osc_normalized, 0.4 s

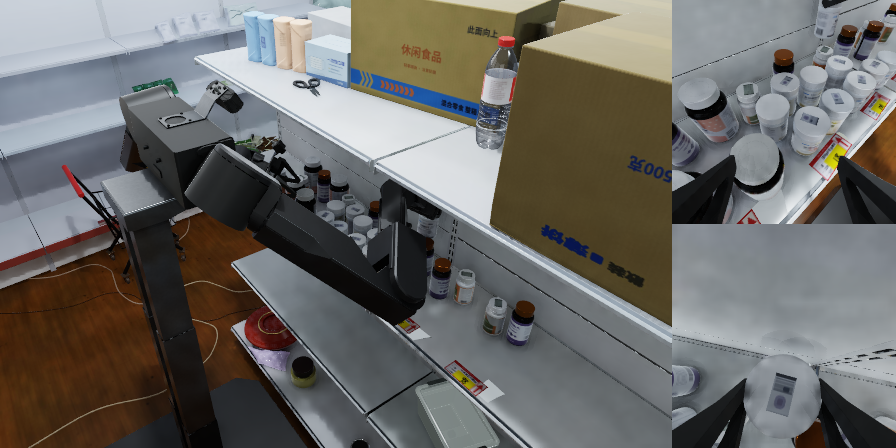R 548 -171 159, 64 14 -76, 21 -98 -1, 52. L 337 151 149, 67 -58 -47, -65 -76 1, 79. Camera -298 -921 870, 49 67 -56, 81 -59 0

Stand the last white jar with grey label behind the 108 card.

[-0.042, 0.022, 0.062, 0.001, -0.002, -0.011, 0.77, 0.000, 0.000, 0.000, 0.000, 0.000, 0.000, -0.61]
